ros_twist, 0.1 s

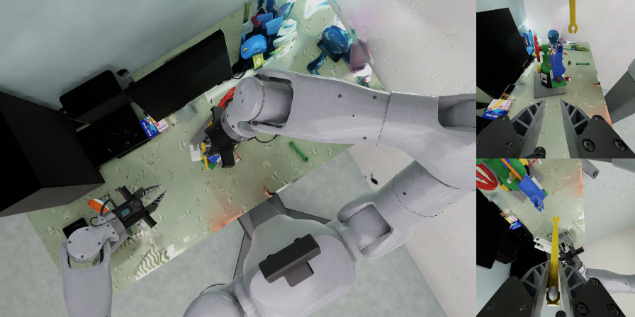R 330 47 433, -2 61 -79, -92 29 25, 11. L 313 232 248, 17 -80 -58, -98 -21 1, 21. Camera 247 5 1154, 4 -2 -100, -50 -87 0

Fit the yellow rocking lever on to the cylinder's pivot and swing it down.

right_twist: {linear: {x: 0.072, y: 0.106, z: 0.017}, angular: {x: 0.13, y: -0.31, z: -0.40}}
right_gripper: {position: 0.000}
left_twist: {linear: {x: 0.000, y: 0.000, z: 0.000}, angular: {x: 0.00, y: 0.00, z: 0.00}}
left_gripper: {position: 0.022}
